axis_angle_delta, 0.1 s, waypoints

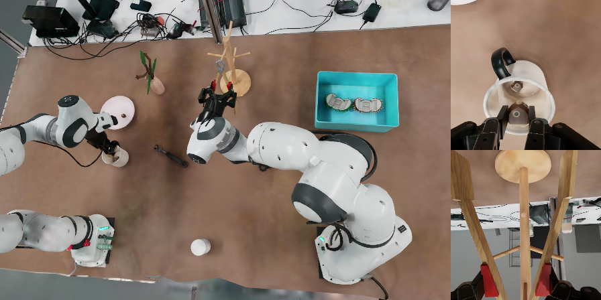R 580 -69 259, 94 -16 -32, 16 99 0, 73. L 344 457 106, -25 5 -97, -20 -98 0, 29. Camera 31 -244 1247, 27 15 -95, 4 -99 -14

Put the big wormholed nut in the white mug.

right position: -0.2 0.2 -1.0; rotation: 0.02 0.82 0.57 1.7; gripper: 7.3
left position: -0.1 0.0 0.0; rotation: 0.57 -0.31 0.76 0.1; gripper: 0.0
